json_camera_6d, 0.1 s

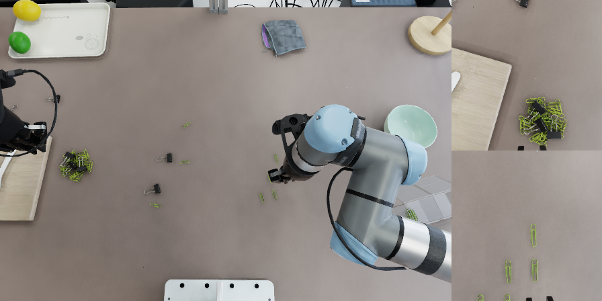R 165 71 752, 0 34 94, 97 -24 9, 18. L -444 -7 682, -1 34 94, 97 -24 9, 18. Camera 785, 1 -34 -94
{"right": {"position": [0.165, 0.071, 0.752], "rotation": [-0.253, -0.911, 0.327, 0.968, -0.238, 0.086], "gripper": 0.018}, "left": {"position": [-0.444, -0.007, 0.682], "rotation": [-0.261, -0.910, 0.322, 0.965, -0.243, 0.094], "gripper": 0.018}}

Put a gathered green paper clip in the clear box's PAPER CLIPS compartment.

{"right": {"position": [0.163, 0.071, 0.755], "rotation": [-0.252, -0.911, 0.327, 0.968, -0.238, 0.085], "gripper": 0.018}, "left": {"position": [-0.444, -0.007, 0.682], "rotation": [-0.261, -0.910, 0.323, 0.965, -0.243, 0.095], "gripper": 0.018}}
